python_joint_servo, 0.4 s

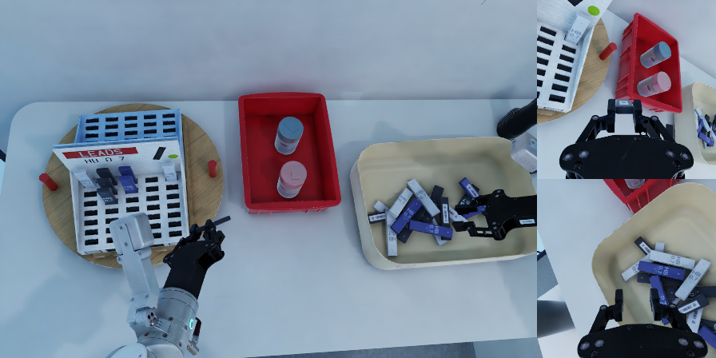R joints 84 57 -91 -73 58 34 61, 500 -210 159, 11 68 -72, 85 -44 -29, 31. L joints -30 73 43 -128 -118 1 42, 473 234 184, 82 -21 -53, 13 -84 53, 19. Camera 300 203 868, 35 -10 -93, -3 -99 10
right.servo_j([1.467, 0.989, -1.581, -1.270, 1.011, 0.597, 1.064])
right.gripper.move(0.031)
left.servo_j([-0.521, 1.273, 0.748, -2.228, -2.060, 0.018, 0.734])
left.gripper.move(0.019)

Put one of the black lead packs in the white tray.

right.servo_j([1.592, 0.912, -1.683, -1.165, 0.732, 0.465, 1.211])
left.servo_j([-0.733, 1.225, 0.726, -2.093, -2.149, 0.427, 0.947])
left.gripper.move(0.007)
